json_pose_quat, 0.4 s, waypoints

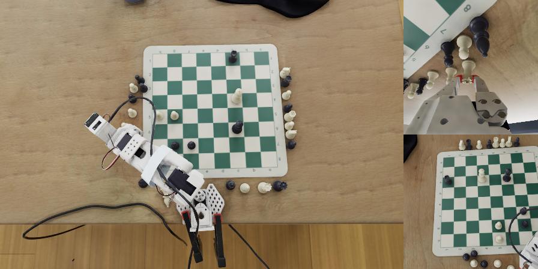R 141 181 38, 26 32 -91, -74 67 2, 15. Camera 1 0 715, 20 -2 -98, -7 -100 1
{"arm": {"position": [0.141, 0.181, 0.038], "rotation": [0.190, -0.396, 0.893, 0.095], "gripper": 0.015}}

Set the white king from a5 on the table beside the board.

{"arm": {"position": [0.140, 0.183, 0.039], "rotation": [0.200, -0.393, 0.892, 0.099], "gripper": 0.010}}
